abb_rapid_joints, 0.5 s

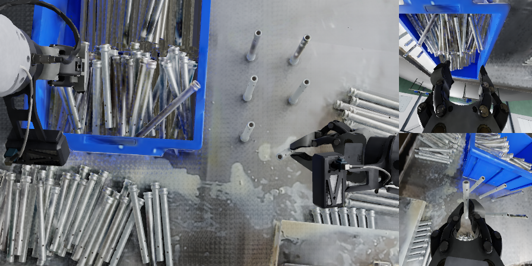R joints 25 -23 -42 -106 -56 -36 -20, 372 -140 109, 7 84 -54, 94 12 32, 10. L joints -70 -61 65 -106 106 -24 40, 435 200 225, 22 -13 -97, -3 99 -14, 60. Camera 248 -5 968, 16 1 -99, 9 -100 0
T_ROB_R: MoveAbsJ [25.1,-22.8,-42.1,-106.2,-55.6,-36.1,-20.4], vmax, fine, tool0;
T_ROB_R: g_MoveTo 9.8;
T_ROB_L: MoveAbsJ [-69.9,-60.6,65.4,-106.5,105.9,-24.3,40.3], vmax, fine, tool0;
T_ROB_L: g_MoveTo 59.8;

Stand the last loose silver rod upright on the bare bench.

T_ROB_R: MoveAbsJ [15.9,-22.7,-43.1,-98.5,-48.6,-30.2,-32.3], vmax, fine, tool0;
T_ROB_R: g_MoveTo 0.0;
